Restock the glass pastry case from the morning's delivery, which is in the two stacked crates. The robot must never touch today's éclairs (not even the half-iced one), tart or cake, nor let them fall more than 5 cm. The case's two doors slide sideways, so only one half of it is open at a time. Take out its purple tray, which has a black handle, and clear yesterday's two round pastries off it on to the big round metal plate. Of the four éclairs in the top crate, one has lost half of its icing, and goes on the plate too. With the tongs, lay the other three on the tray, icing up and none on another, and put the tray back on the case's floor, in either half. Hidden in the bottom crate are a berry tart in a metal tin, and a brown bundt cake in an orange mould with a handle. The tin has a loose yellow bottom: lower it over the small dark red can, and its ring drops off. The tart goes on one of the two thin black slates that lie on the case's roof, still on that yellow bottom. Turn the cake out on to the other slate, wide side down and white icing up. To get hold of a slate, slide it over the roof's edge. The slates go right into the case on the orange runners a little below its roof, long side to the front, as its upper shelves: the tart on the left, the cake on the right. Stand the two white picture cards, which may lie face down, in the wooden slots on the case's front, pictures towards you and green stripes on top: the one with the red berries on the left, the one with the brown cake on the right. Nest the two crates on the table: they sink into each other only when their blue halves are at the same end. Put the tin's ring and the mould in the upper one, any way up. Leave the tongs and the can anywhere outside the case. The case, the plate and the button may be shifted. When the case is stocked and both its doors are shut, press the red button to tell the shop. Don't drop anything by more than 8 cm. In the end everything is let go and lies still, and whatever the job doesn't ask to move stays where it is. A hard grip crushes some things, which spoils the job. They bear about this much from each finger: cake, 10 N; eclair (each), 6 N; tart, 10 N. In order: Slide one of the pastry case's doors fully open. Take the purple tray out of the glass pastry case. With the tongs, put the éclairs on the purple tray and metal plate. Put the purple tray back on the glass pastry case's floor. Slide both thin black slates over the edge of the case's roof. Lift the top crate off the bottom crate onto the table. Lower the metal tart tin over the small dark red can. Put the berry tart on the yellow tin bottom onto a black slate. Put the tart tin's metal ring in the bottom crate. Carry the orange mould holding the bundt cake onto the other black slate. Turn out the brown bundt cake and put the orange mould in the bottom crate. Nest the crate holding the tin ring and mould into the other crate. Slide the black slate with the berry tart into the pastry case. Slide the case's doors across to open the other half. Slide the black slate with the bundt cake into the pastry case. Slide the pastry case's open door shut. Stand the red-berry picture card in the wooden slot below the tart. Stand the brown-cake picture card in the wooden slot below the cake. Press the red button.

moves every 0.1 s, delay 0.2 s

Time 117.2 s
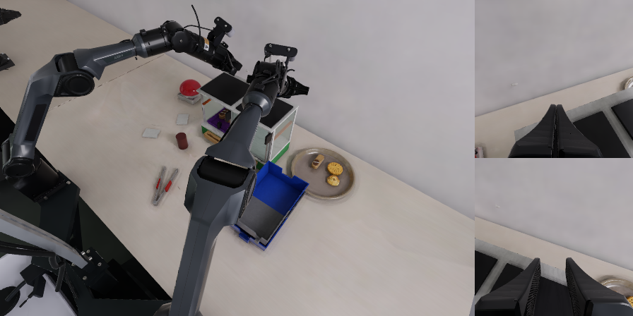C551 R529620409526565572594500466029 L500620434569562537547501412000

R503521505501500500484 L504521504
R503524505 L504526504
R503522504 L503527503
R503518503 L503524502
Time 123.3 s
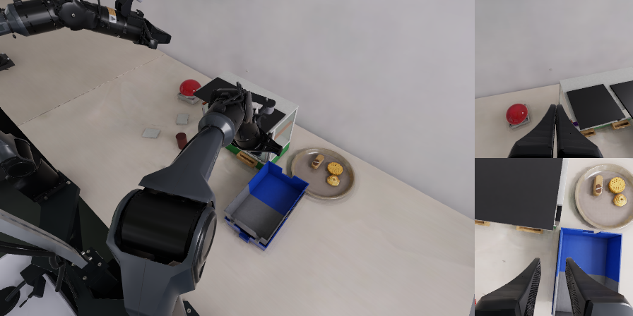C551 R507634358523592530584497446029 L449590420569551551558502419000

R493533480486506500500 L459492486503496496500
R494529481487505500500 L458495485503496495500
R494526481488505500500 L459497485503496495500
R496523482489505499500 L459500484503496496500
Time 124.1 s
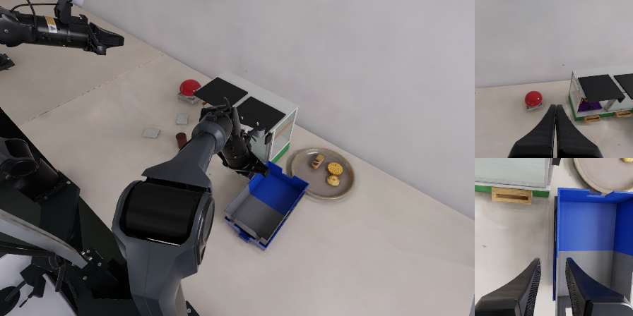C551 R503647350524596513579488440029 L422587410568543560565502424000

R501508491494501499500 L462513482504496496500
R501507492495501499500 L464518483504496496500
R501507492495501499500 L467521483503496497500
R501507492495501499500 L468524483503496497500
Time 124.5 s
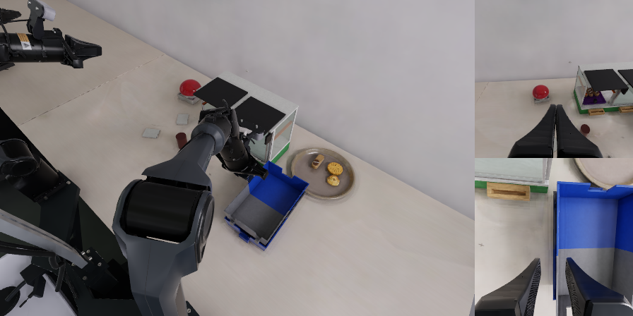C551 R502648349524596511579488440029 L407592403566538565570502428000

R501506493496501499500 L470526484503496497500
R500504495497501499500 L471528485504496496500
R500502498 L473529486504496496500
L476530487504496496500
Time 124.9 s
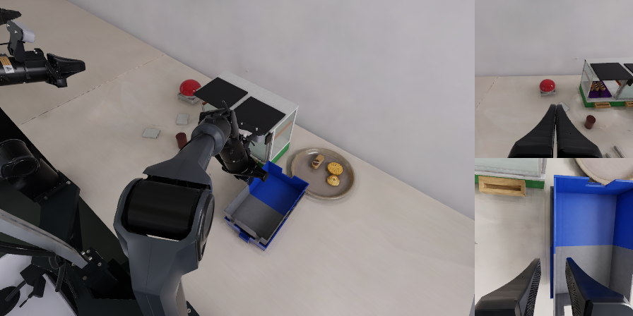C551 R503649348525597507578484439029 L396601398564533570573503432000

L479529489503497496500
L483526491503497497500
L487522494502498497500
L490518496502498497500
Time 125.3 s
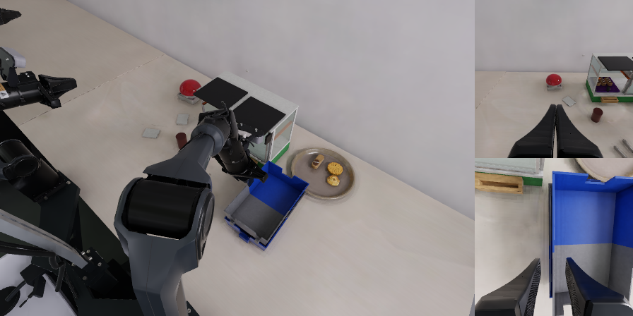C551 R503650347525597507578484439029 L390610394561528574576502436000

L492516497502499498500
L494513498502499498500
L497509498
L498508499
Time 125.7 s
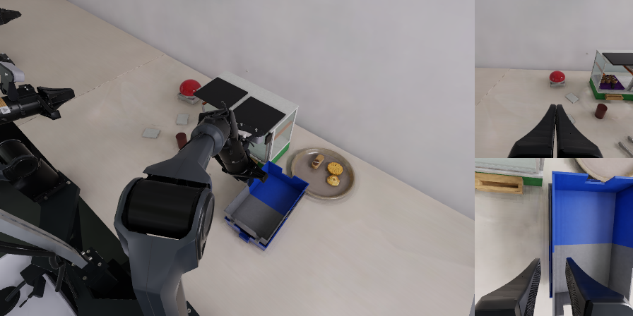C551 R503650347525597507578484439029 L387614393560526576578503438000

L499508499
L498509499501500498500
L498509498
L498508498
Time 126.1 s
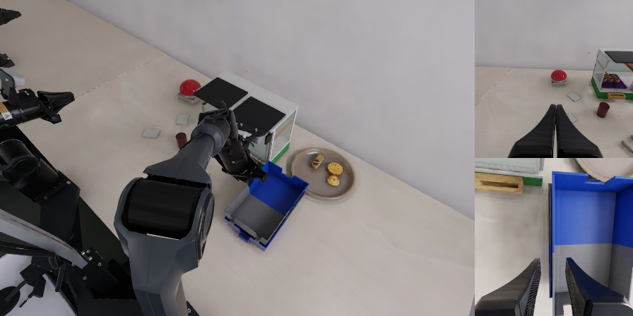C551 R503650347525597507578484439029 L385617393559525577579502439000

L500506499
L501504499
L501503500
L501503499
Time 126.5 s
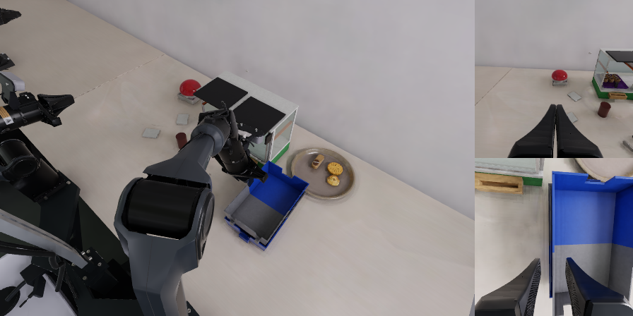C551 R503650347525597507578484439029 L385618393559524577579502439000

L501502499
L501503499
L501502500
hold
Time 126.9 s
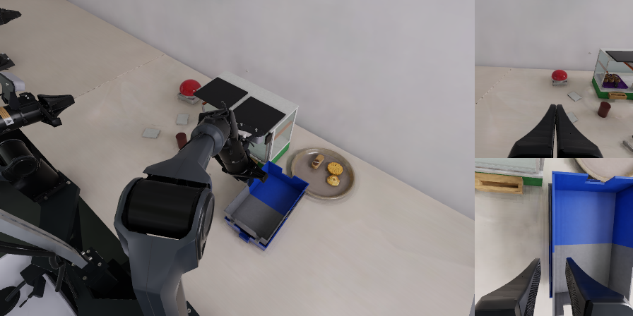C551 R503650347525597507578484439029 L385618393559524577579502439000

hold
hold
hold
hold
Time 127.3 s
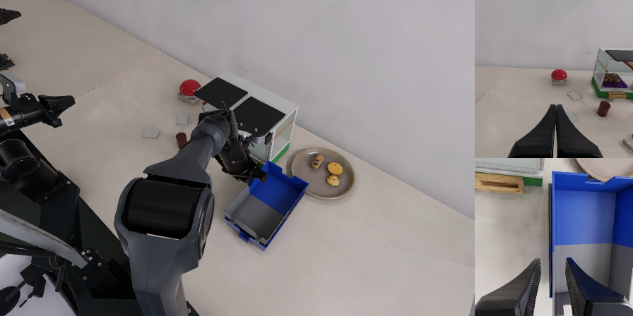C551 R503650347525597507578484439029 L385619393559524577579502438000

hold
R502509501
R503516502
R504518502
R504518502
R504516501
